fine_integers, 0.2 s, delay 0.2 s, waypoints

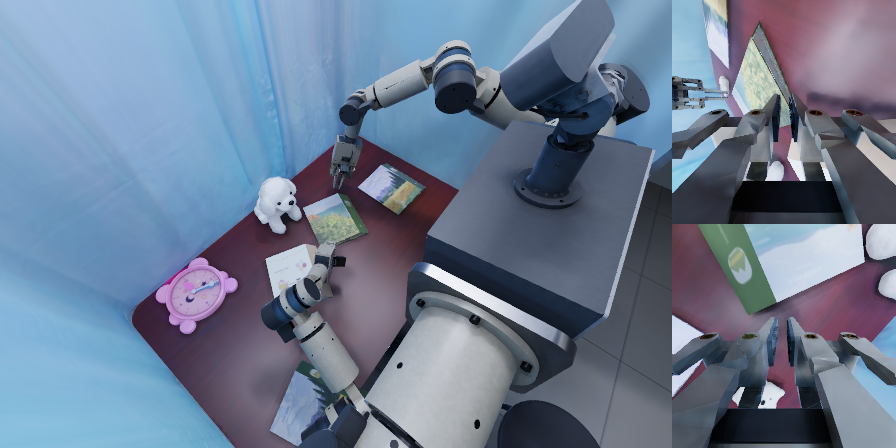R 511 -183 50, 8 24 -97, 76 62 21, 10. L 354 33 49, 34 -63 -70, -34 61 -71, 9. Camera 76 353 821, 35 -43 -83, -77 -64 0
51064,-18254,4970,-12979,-27980,-3944,974,35446,3283,4897,-6739,26510,-11160,941

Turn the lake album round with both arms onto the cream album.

50966,-18053,2482,-12996,-27930,-3917,0,35541,3002,2628,-6653,26518,-11203,89
